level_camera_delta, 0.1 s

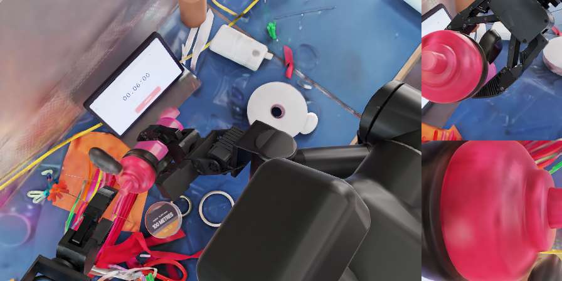R -137 1077 156, -69 72 11, -42 -52 74, 75. L -195 963 40, 30 64 71, -22 77 -60, 94. Camera 1214, 0 99 17, 100 0 0

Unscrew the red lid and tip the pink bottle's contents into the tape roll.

R497499501501500500480 L503497504500505503499
